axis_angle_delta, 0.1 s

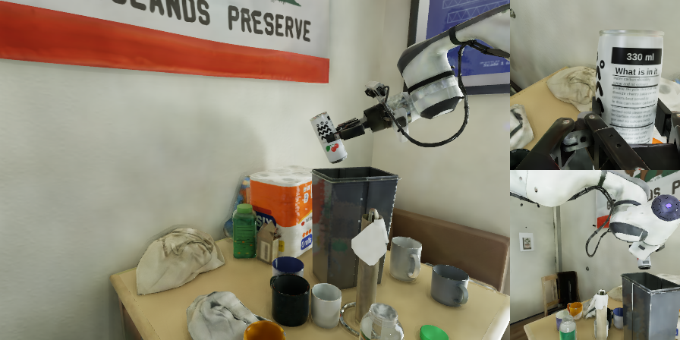R 804 -134 462, 72 57 -39, 65 -75 11, 52. Camera 260 569 538, 77 -60 -20, -61 -79 0

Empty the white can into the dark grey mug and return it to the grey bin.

position: 0.5 -0.2 -0.6; rotation: -0.78 0.59 0.20 2.0; gripper: 5.2
